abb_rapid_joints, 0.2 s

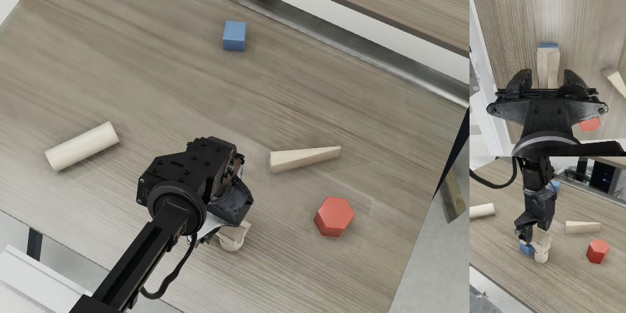R joints 6 -9 41 -2 57 98, 220 20 75, 0 -3 -100, 100 -1 0, 41. Camera 52 -99 761, 32 19 -93, 50 -87 0
MoveAbsJ [5.9,-8.9,41.3,-2.4,57.5,97.8], vmax, fine, tool0;
g_MoveTo 41.2;

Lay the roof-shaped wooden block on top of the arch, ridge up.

MoveAbsJ [5.9,-10.0,40.4,-2.2,58.9,97.5], vmax, fine, tool0;
g_MoveTo 52.0;
